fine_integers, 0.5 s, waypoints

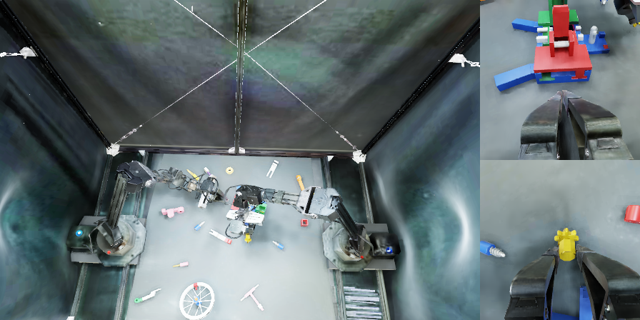R 34 -57 39, -60 -13 -79, 22 92 -32, 16. L 190 43 15, -25 -89 -37, -96 28 -1, 0. Camera -202 5 1269, 43 -2 -90, 2 -100 3
3402,-5715,3909,-4113,-24729,3177,1574,18990,4261,1461,12296,-16451,8411,0

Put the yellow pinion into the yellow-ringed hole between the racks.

4711,-5493,8143,-1100,-26453,2305,0,19003,4255,1438,12295,-16450,8420,0
